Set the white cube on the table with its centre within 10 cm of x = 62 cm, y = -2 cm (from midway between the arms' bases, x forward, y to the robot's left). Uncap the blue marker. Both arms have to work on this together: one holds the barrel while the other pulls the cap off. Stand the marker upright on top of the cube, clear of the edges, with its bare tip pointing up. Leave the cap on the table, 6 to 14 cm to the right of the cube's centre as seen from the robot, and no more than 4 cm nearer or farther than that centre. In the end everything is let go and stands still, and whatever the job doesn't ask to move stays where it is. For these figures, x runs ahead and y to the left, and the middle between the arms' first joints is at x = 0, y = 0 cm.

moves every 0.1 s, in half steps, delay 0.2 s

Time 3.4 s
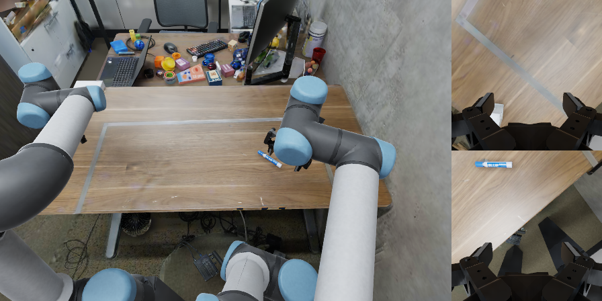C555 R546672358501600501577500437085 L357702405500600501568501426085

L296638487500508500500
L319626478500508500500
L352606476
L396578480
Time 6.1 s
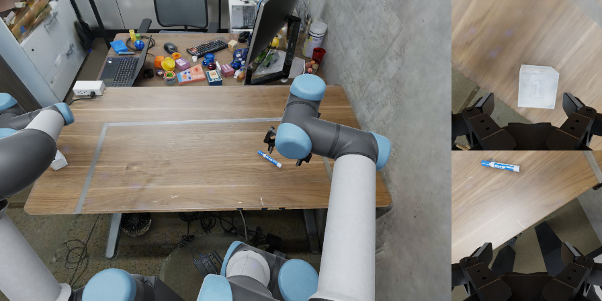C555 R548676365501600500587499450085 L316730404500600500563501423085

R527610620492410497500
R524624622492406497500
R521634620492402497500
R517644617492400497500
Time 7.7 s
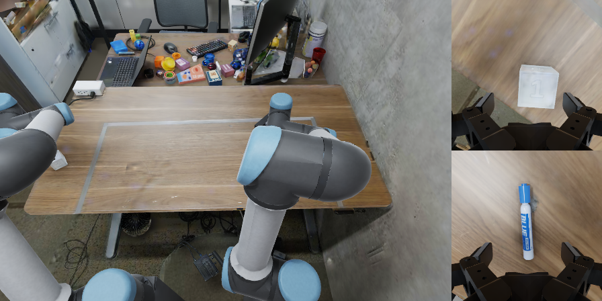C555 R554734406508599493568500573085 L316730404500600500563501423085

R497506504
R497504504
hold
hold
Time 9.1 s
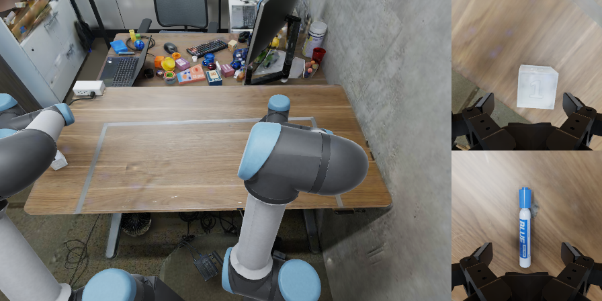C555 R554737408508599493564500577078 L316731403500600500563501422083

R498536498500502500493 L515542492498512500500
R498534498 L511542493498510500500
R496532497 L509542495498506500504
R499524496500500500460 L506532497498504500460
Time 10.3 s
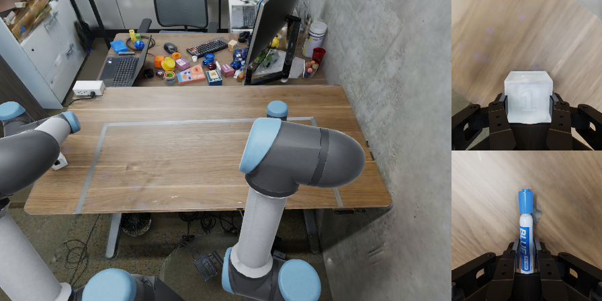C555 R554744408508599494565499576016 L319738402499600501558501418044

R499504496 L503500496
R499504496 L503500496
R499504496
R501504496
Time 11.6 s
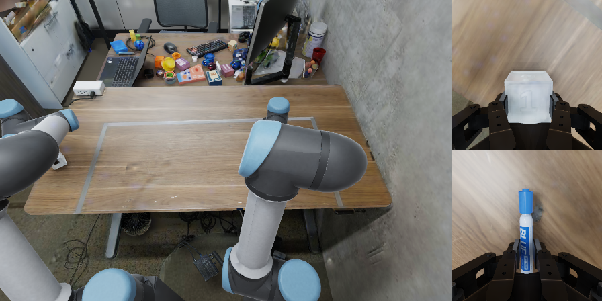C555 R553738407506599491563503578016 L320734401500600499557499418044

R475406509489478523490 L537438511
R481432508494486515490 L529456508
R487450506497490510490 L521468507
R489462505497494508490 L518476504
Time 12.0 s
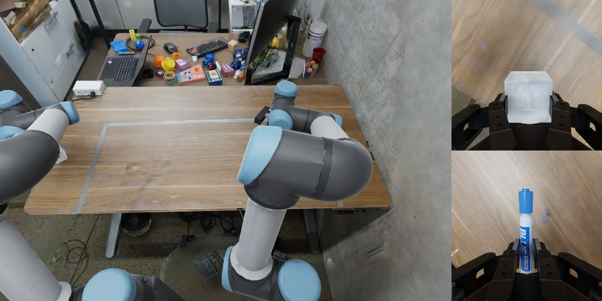C555 R549724408495599485553515584016 L325725402500600499557499418044

R491468505499496506490 L514480504
R493472505499496504490 L512484504
R493476505 L512486502
R494478503499496504490 L510486501
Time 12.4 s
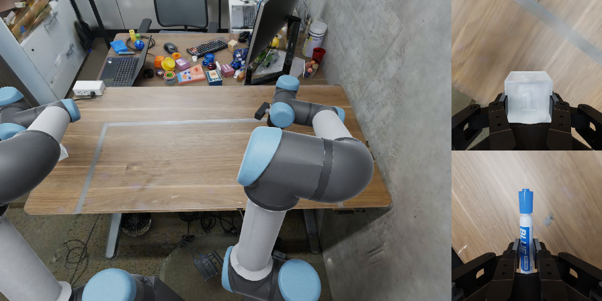C555 R548720408492598483549519585016 L327723403500600500557499418044

R494478503 L510488501
R494480503 L510488501
R494480503 L508490501
R496482503500498502490 L508490501
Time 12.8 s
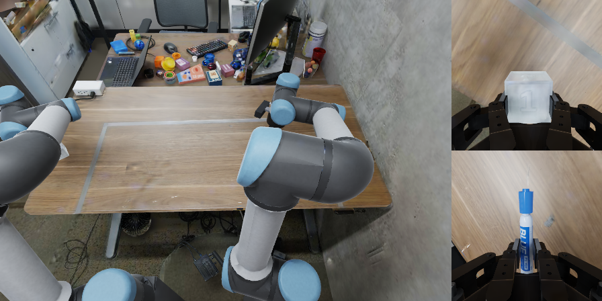C555 R547718409491598482548520585016 L328722403500600500557500418044

R496482503 L506490501
R496484503 L506490501
R496484503 L506490501
R496484503500498502490 L506492501
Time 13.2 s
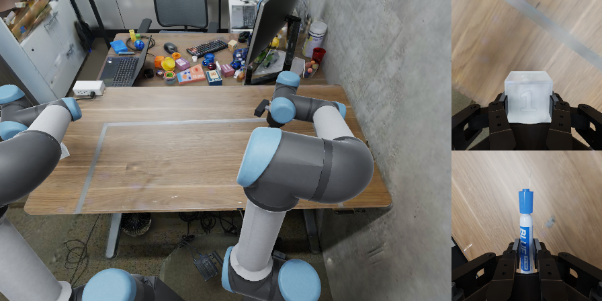C555 R546717409490598481547521586016 L328721403500600500557500418044

R496484503 L506492501
R496484503 L506492501
R496486503 L506492501
R496486503500498502490 L506492501
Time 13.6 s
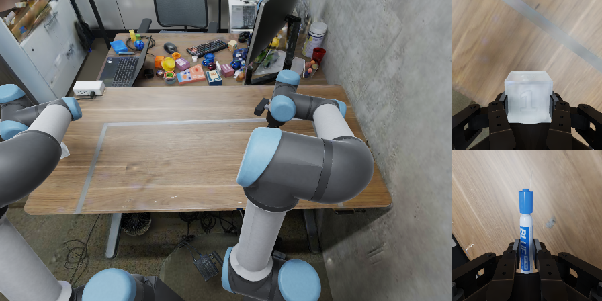C555 R546716409490598481546522586016 L329720403500600500557500418044

R496486501 L504494501
R496488501 L502496500
R498490502505470509490
R498492502508442513490
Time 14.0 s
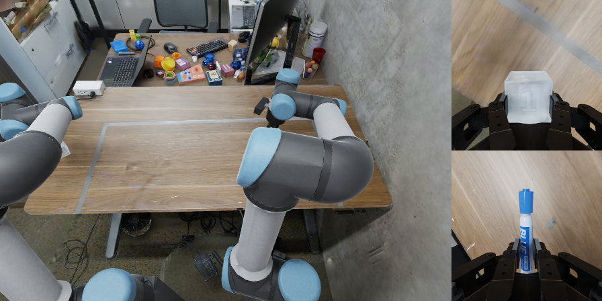C555 R545715409490597480546523586016 L330719403500600500558500418044

R498492502512416518490
R500492502514398520490
R500492502510418517490
R500492502509442511490
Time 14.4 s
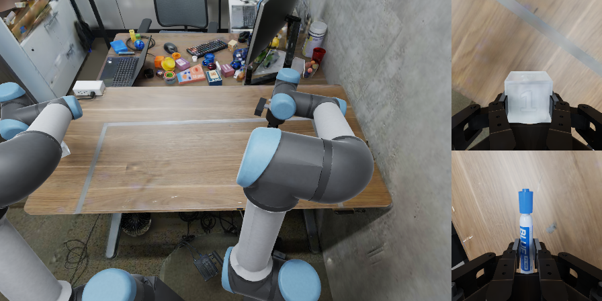C555 R545715409489597480527522594016 L330719403500600500558500418044

R500492502505468507490
R500494502504484503490
R500494502502492502490
R500494502
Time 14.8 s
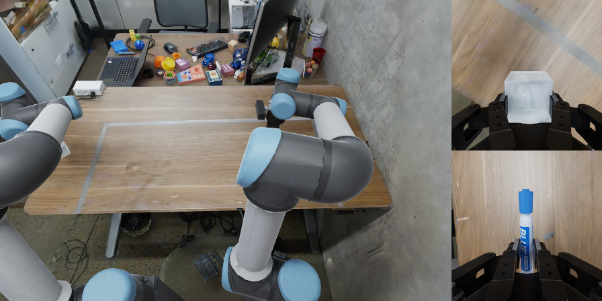C555 R545715409489597480498520598016 L330719403500600500558500418044

R500494502
R500494500
R502496500
hold
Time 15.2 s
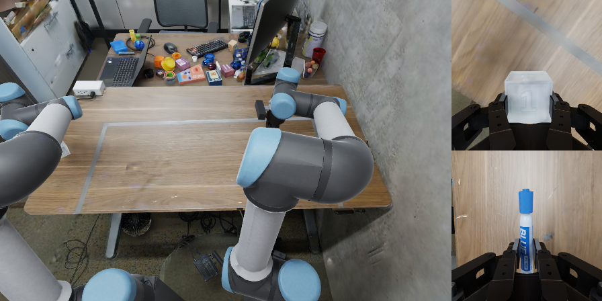C555 R545714409489597480495519598016 L330719403500600500558500418044

hold
hold
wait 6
L515502510
L550506537500506500490
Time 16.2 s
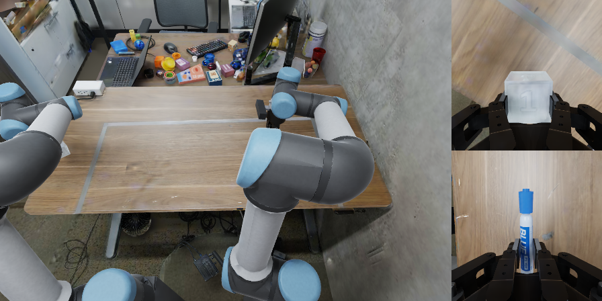C555 R545714409489597480496519598016 L330719403500600500558500418044

L607512575500510500490
L678522616500518500490
L755530648500524500490
L720526624500520500490
L776530629500524500490
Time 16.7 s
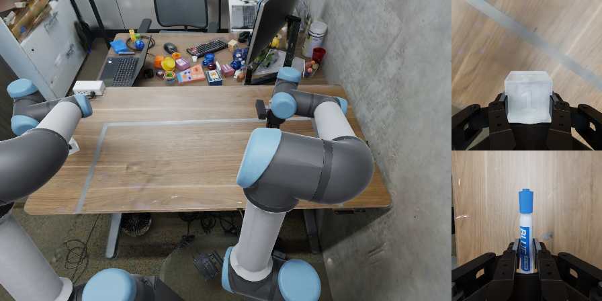C555 R545714409489597480496519598016 L341720411500600500554500416044

L710522590500516500490
L774528597500522500490
L713522568500516500490
L785530572500522500490
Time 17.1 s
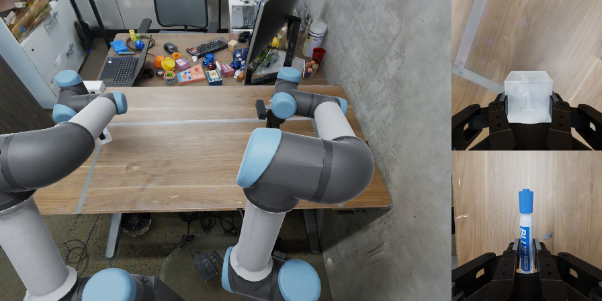C555 R545714409489597480496519598016 L370724426500600500546500411044

L723524550500518500490
L793530545500522500490
L728524528500518500490
L790530516500522500490
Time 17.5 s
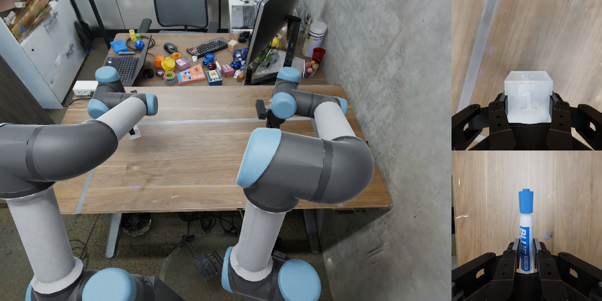C555 R545714409489597480496519598016 L400727435500600500539500408044

L723522507500516500490
L771528491500520500490
L707522489500516500490
L742524473500518500490
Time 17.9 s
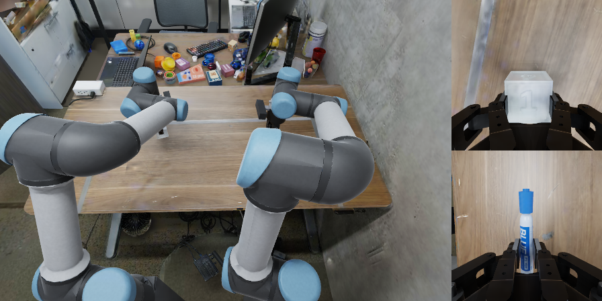C555 R545714409489597480496519598016 L431730438500600500531500405044

L751526460500520500490
L700520464500516500490
L689520458500514500490
L644516464500510500490
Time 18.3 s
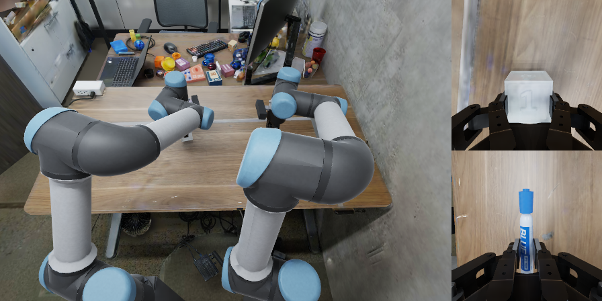C555 R545714409489597480496519598016 L459733436500600500524500403044

L600512473500508500490
L563508482
L534504490
L517502494
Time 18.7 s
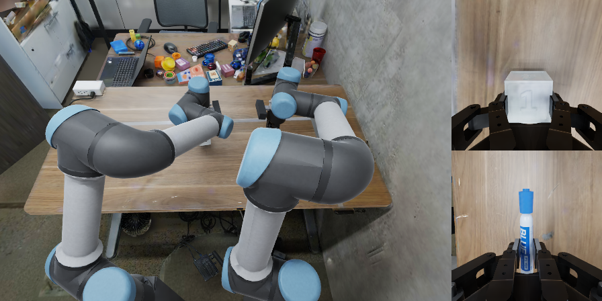C555 R545714409489597480496519598016 L478734432500600500519500402044

L508502497
L504500499
hold
hold
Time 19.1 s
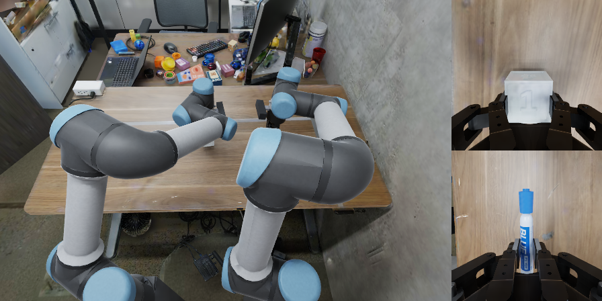C555 R545714409489597480496519598016 L481735431500600500518500402044

hold
L498508500
L498514500
L498518500
L498520500
L498518500
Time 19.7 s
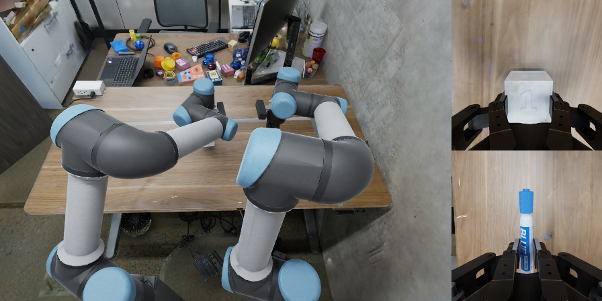C555 R545714409489597480496519598016 L481735431500600500518500402044

L496514497
L496510497500498502527
L496508497500498502527
L496506497500500500527
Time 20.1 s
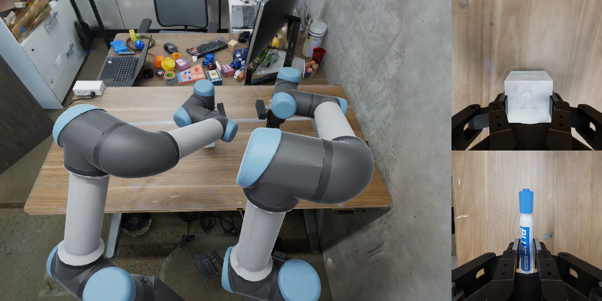C555 R545714409489597480496519598016 L481737431500600500518500402044

L496506497500500500527
L496504497500500500526
L498502498500500500512
hold
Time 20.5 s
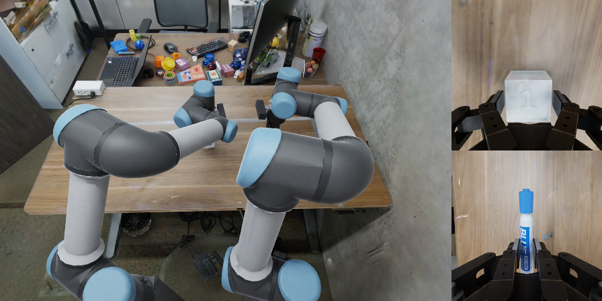C555 R545714409489597480496519598016 L481738431500600500519500402066

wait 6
L500464500
L500428500
L500380502
L500344502
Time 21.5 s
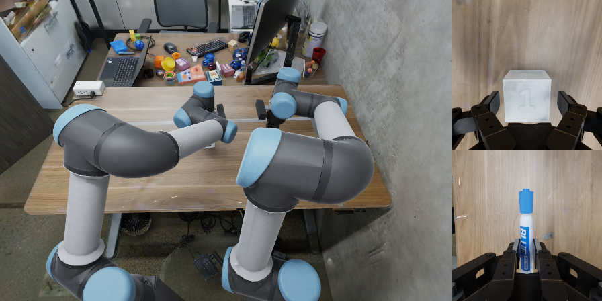C555 R545714409489597480496519598016 L481737430500600500519500402072

L500318502500500500478
L500352502500500500478
L500344502500500500478
L500336500
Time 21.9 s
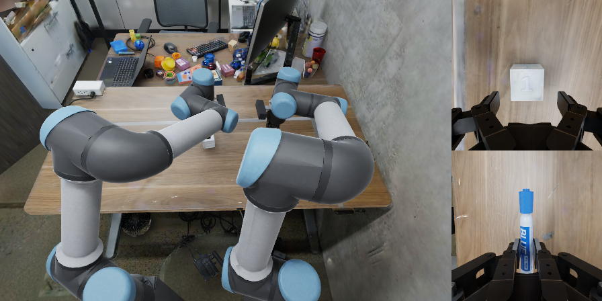C555 R545714409489597480496519598016 L481722430500600500519500402072

L502320500502500500488
L502354500
L500394500
L500436500
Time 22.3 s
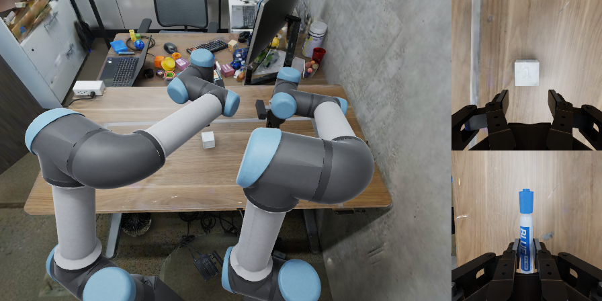C555 R545714409489597480496519598016 L481703431499600499519500402050

L502464500
L502482500
L502496500
L502506500
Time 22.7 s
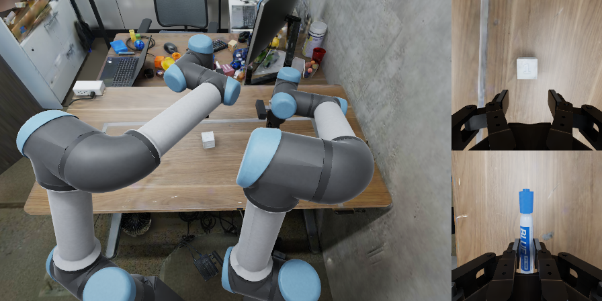C555 R545714409489597480496519598016 L480692431499600500519500402050

L502510500
L502512500
L500512500
L500512500
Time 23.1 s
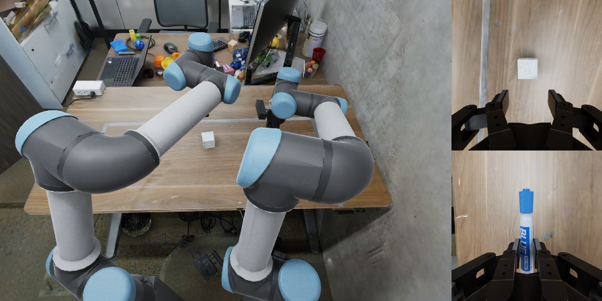C555 R545714409489597480496519598016 L481691431500600501519501402050

L500510500
L500508500
L500506500
hold
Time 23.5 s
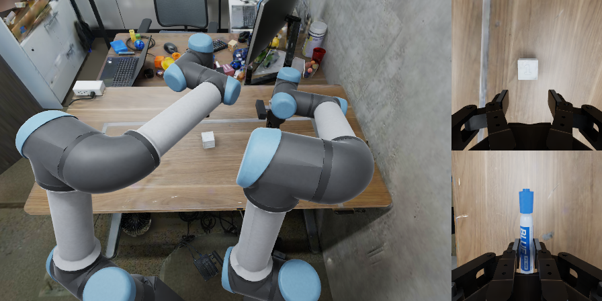C555 R545714409489597480496519598016 L481692431500600501519501402050

hold
hold
hold
hold
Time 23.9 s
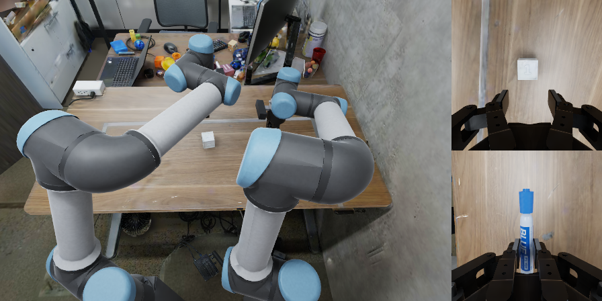C555 R545714409489597480496519598016 L481693431499600500519500402050

hold
R492502499500500502490
R476508499496494512490
R448518495491488525490
R416526493484480542490
R384532491480474562490
R356530491476472577490
R333522496476472592490
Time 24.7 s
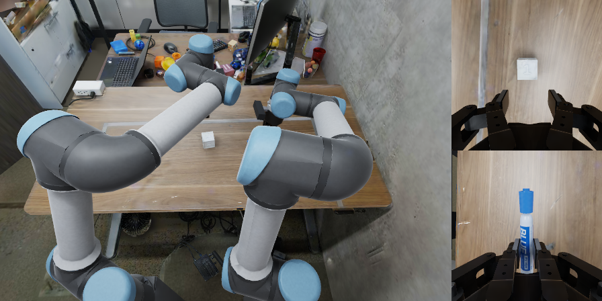C555 R540716409481595476490522597016 L481693431499600500519500402050

R318510504478476604490
R312498516481484611490
R316486532485496613490
R326480552489506612490
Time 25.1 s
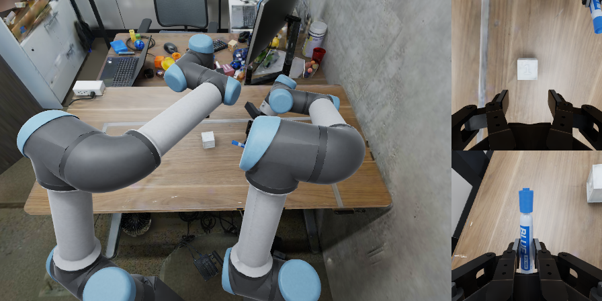C555 R521719408452580463469524592016 L481693431499600500519500402050

R341476572492518604490
R359478588496528594490
R382484599497536582490
R404494604499540568490
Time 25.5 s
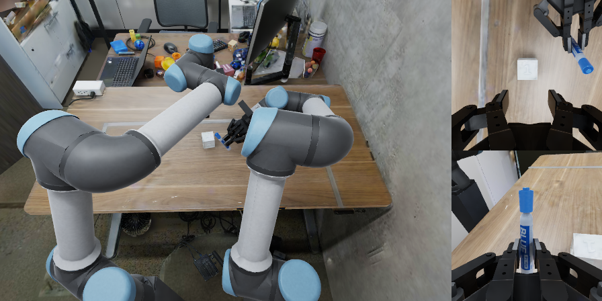C555 R499717412422547459461513591016 L481693431499600500519500402050

R424502599501540555490
R444508587501536540490
R463510568500528528490
R478508546500518518490
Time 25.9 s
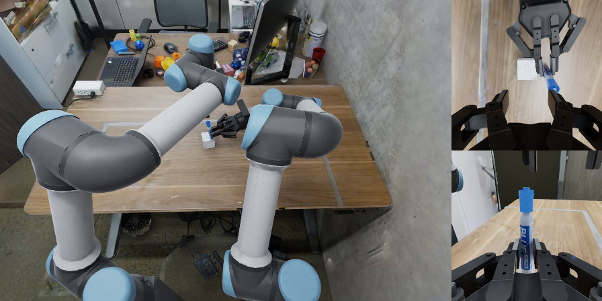C555 R486715424406520472472503596016 L481693431499600500519500402050

R488506529501510510490
R494504515501506504490
R499502508
R499502506
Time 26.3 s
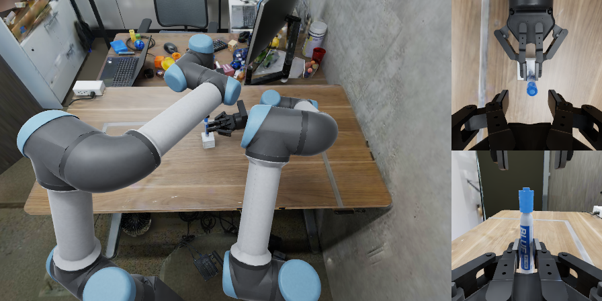C555 R482716430402511481481501598016 L481693431499600500519500402050

hold
hold
hold
hold
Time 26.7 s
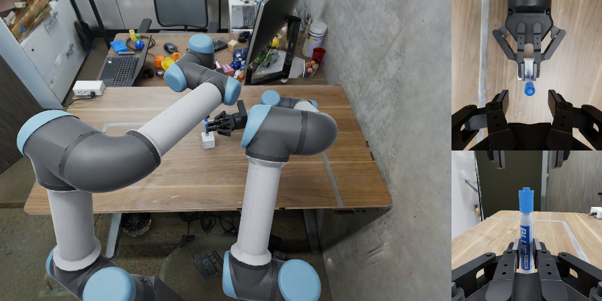C555 R482716431402511482482500598016 L481693431499600500519500402050

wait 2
L498520498
L499558496
L497580494
L497572494
L497556494
L499538496
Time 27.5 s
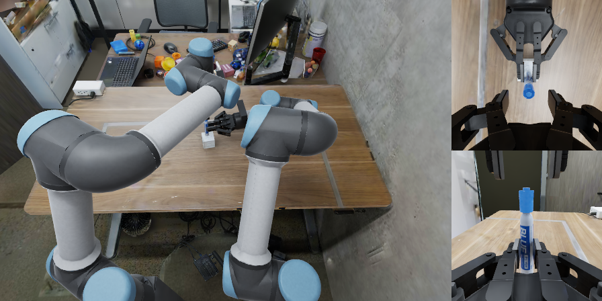C555 R482717431402511482482500598016 L481697431500600501519501402050

L499524496
L498518498
L498514498
L500508498
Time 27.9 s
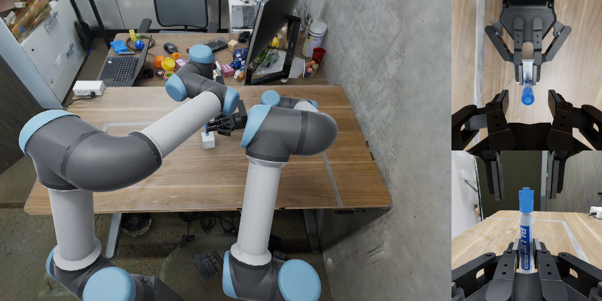C555 R482717431402511482482500598016 L481701430500600501519501402050

L500504500
hold
hold
hold
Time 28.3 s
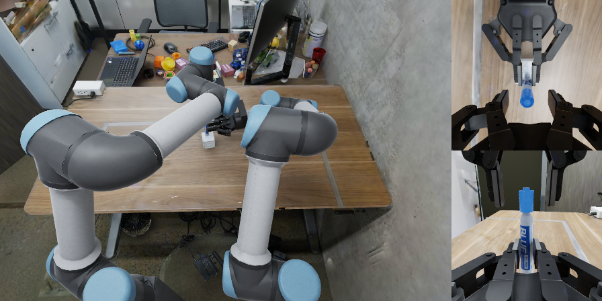C555 R482717431402511482482500598016 L480703430500600500519501402050

L500496500
L500496500
L502496500
L502496502
L502496502
L500496500
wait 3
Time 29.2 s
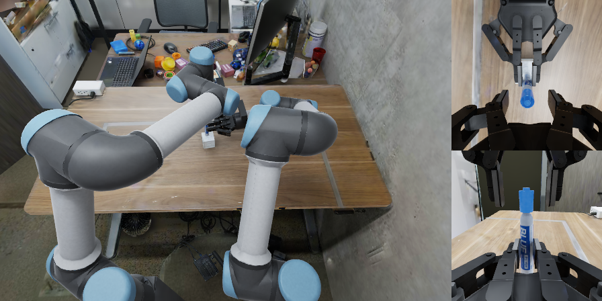C555 R482717431402511482482500598016 L481703430499600500519500402050

L500498502500500500485
L500498502500500500485
L500500502500500500460
L500500502500500500460
L500500502500500500460
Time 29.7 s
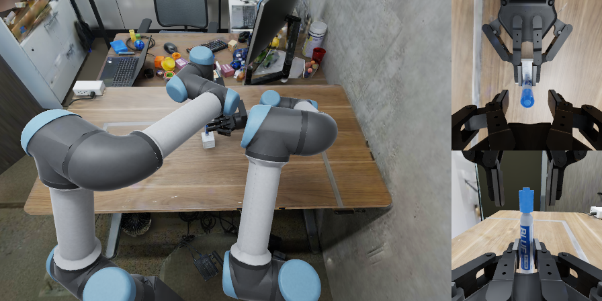C555 R482717431402511482482500598016 L481703430499600500519500402045

L500500502500500500465
L500500502500500500475
L500502502498500500484
L500502502498500500484
